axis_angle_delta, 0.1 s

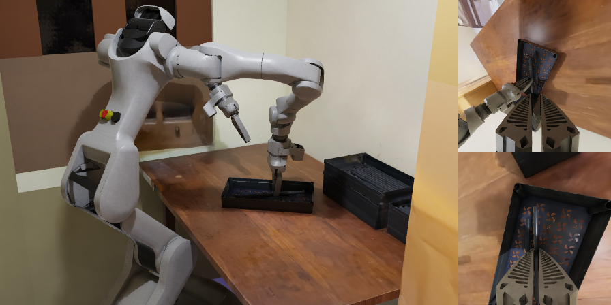R 438 -214 36, 12 13 -99, -68 -71 -17, 10. L 468 -46 215, 2 -64 -77, 63 61 -49, 22. Base. Camera -1151 -1239 888, 74 58 -34, 62 -78 0

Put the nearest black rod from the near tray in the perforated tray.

right position: 0.0 0.0 -0.6; rotation: -0.24 0.42 -0.88 0.1; gripper: 0.0
left position: 0.0 0.0 0.0; gripper: 2.3
base: 0.0 0.0 0.0
